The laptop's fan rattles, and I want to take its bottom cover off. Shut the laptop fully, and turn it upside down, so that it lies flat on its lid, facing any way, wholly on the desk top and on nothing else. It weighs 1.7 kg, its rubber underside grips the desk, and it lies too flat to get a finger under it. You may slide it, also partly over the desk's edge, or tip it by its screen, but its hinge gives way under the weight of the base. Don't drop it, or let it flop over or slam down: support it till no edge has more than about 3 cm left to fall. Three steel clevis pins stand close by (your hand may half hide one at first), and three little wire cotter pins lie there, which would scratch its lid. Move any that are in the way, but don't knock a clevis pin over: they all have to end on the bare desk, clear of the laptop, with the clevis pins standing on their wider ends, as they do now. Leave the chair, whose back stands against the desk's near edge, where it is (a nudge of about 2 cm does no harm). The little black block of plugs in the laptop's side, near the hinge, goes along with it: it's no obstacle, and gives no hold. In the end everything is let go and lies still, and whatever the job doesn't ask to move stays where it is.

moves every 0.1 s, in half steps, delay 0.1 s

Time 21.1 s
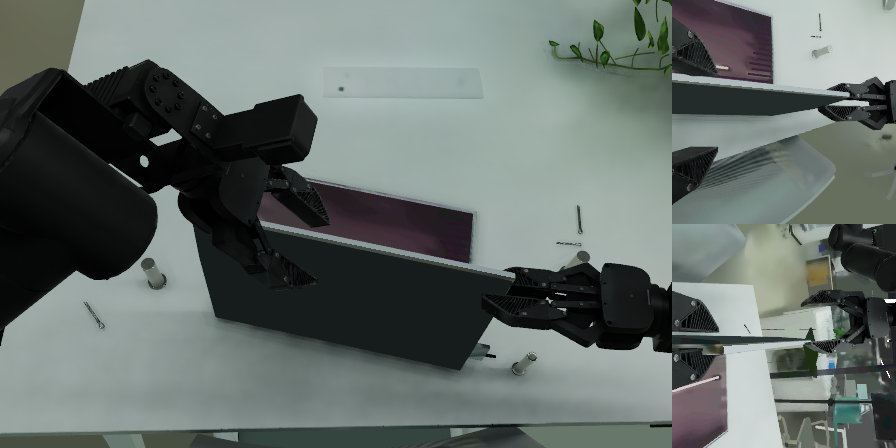C562 R548661316404521517519511598014e618629220 L500647319559580490483501401067e411622266

R509508560472500506490 L434488509500500500510
R506508550476500506490 L442494506500500500507
R506512550478502506505 L444498504500500500512e458478479
R506516556474504506500 L436496503498500500510e452472476
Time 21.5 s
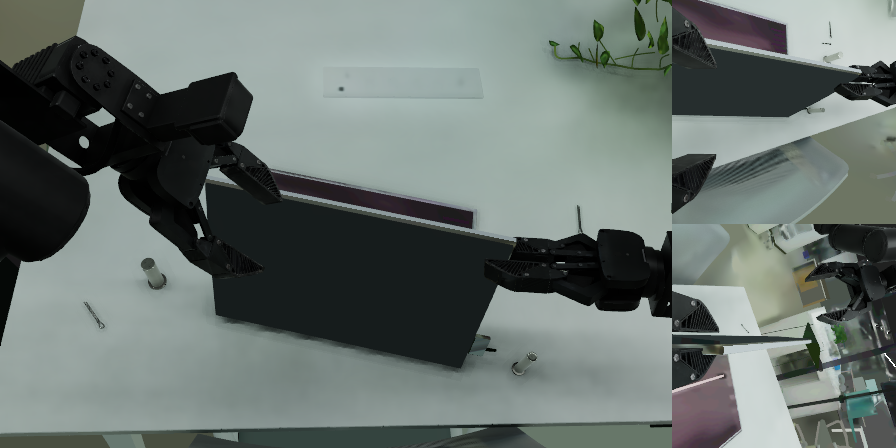C562 R550663325403520514519527595014e615630231 L489644321559580492483502401078e404618263

R506514550476506506500 L438496509500498502508
R505516546478510506507 L442494508500500500512
R506520548476514506500 L436496505498500500510
R505516542480512505500 L442498506498498500507
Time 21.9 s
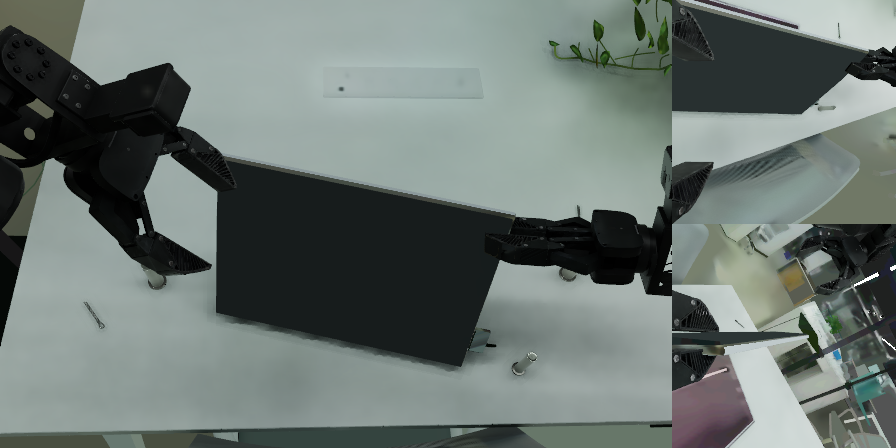C562 R552667336403518516522545586015e610631241 L476643322559580491483502401091e395614258

R503516540482516503514 L444496504498500500511e468472480
R503520546478520504500 L436496505498502498509e466468476
R502512532484514503496 L447496510500498500507
R502514532484518503500 L468498504500498500506
